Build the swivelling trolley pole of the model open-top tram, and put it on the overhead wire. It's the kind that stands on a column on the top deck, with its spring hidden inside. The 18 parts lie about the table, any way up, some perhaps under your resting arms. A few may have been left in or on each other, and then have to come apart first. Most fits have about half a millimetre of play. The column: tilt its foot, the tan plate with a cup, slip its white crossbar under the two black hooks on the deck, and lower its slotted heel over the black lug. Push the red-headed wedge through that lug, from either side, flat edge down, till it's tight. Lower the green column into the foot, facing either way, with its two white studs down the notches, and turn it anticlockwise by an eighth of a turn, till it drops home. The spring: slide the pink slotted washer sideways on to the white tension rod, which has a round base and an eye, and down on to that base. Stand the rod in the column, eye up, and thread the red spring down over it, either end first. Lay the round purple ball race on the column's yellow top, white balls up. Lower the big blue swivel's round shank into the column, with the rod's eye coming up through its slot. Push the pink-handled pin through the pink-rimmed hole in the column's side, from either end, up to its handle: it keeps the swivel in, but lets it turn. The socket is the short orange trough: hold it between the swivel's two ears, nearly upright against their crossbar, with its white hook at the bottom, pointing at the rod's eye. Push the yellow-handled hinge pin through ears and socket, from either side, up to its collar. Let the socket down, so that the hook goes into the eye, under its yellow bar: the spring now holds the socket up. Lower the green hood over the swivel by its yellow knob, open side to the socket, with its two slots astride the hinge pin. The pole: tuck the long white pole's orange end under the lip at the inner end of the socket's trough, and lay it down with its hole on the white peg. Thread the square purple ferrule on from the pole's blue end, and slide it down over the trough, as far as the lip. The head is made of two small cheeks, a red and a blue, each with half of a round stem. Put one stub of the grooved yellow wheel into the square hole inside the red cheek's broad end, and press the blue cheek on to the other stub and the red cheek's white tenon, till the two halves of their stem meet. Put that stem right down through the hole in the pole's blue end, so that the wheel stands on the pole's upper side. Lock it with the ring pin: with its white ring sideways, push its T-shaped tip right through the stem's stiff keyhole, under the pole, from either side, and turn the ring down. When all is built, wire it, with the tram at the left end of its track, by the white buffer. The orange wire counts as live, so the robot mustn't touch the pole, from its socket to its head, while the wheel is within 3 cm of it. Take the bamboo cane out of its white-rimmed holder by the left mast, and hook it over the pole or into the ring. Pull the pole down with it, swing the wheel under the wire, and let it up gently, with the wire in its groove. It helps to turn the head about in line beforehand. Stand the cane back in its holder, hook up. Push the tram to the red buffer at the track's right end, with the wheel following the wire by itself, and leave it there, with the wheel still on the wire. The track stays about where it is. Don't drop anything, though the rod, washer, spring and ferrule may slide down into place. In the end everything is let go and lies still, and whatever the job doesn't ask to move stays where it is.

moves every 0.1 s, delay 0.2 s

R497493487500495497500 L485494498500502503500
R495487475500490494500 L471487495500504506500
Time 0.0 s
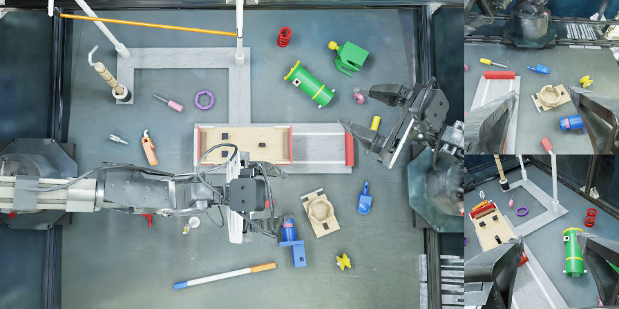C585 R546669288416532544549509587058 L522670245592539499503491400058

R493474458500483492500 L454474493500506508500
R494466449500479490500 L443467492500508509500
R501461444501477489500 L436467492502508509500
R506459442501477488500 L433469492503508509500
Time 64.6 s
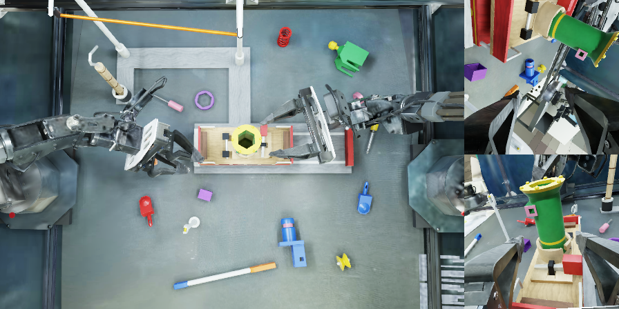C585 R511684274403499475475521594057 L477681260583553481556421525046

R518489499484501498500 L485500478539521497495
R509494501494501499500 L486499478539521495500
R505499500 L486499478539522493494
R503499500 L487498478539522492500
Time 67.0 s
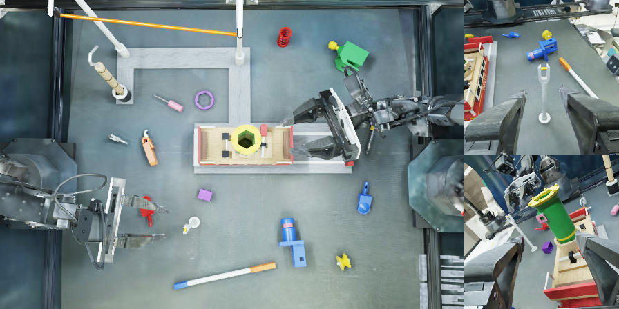C585 R519679274403496478479548585057 L464681232595528486486499401035

hold
hold
hold
hold
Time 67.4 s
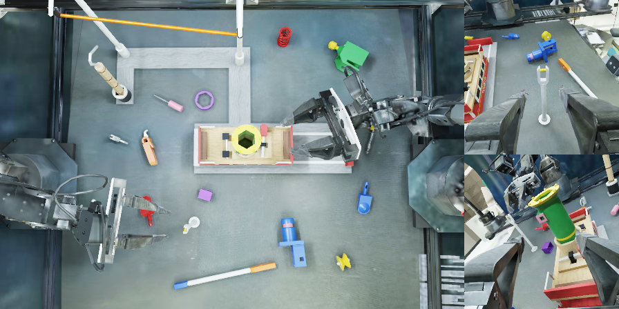C585 R519679274403496478479548585057 L465681231595528486485500401035

L505501499
L510502497500501500500
L514502497
L514502499500501500500
L510501501
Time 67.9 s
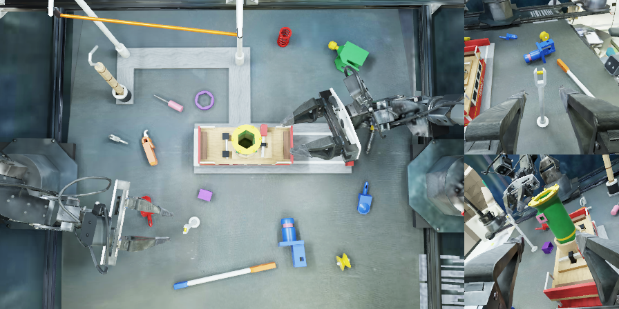C585 R519679274403496478479548585057 L466681230595528484484500401035

L508501501
L508502501
L508502501
L508501501
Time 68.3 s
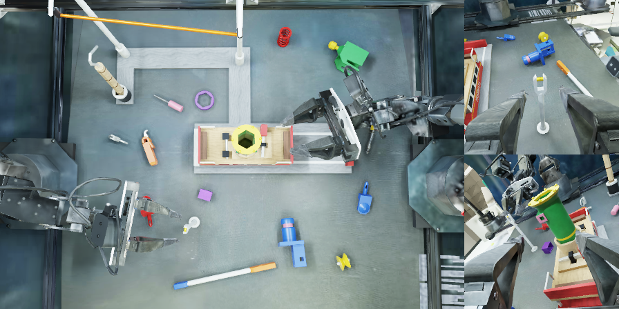C585 R519679274403496478479548585057 L470682229594528483482500402035

L508501501
L507501502
L505500502
L502500503
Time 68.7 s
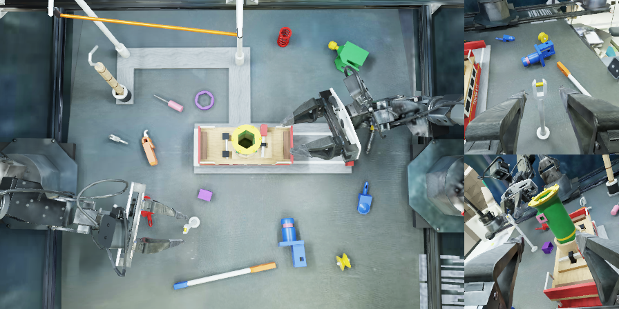C585 R519679274403496478479548585057 L472683229594528483482500402035

L501499503
L501499503
L501499503
L501499503
L500499502
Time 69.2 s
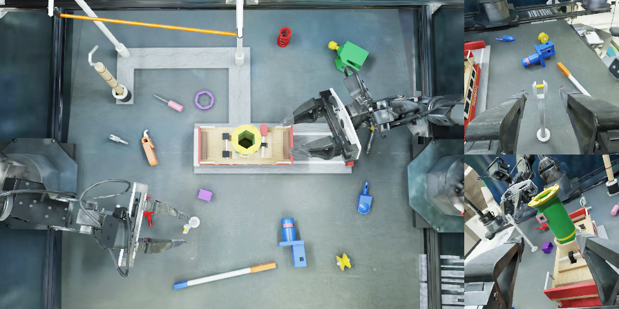C585 R519679274403496478479548585057 L473683229594528483482500402035

hold
hold
hold
L500499500500500500465
L500500501500500500465
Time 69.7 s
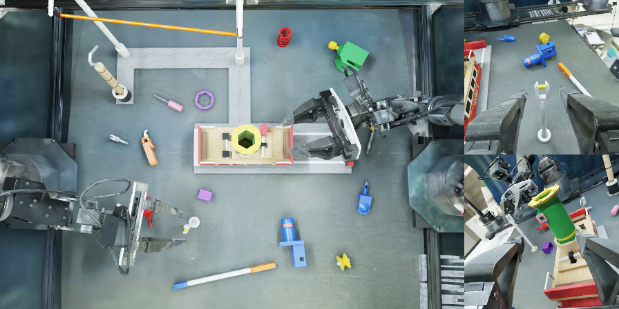C585 R519679274403496478479548585057 L473683229595528484483500401035

L500500500500500500479
L500500500500500500485
L500500500500500500485
L500500500500500500485
